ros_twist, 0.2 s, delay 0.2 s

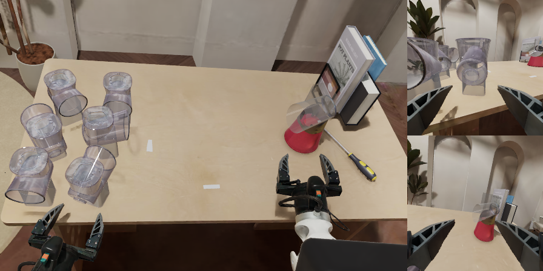R 493 -152 168, 100 -3 1, -3 -98 17, 85. L 350 373 45, 98 -18 -5, -18 -98 0, 84. Camera -27 188 851, 63 -10 -77, 2 -99 14

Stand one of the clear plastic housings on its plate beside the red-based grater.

right_twist: {linear: {x: 0.000, y: 0.000, z: 0.000}, angular: {x: 0.00, y: 0.00, z: 0.00}}
right_gripper: {position: 0.085}
left_twist: {linear: {x: 0.136, y: -0.025, z: -0.014}, angular: {x: 0.00, y: 0.00, z: 0.00}}
left_gripper: {position: 0.084}
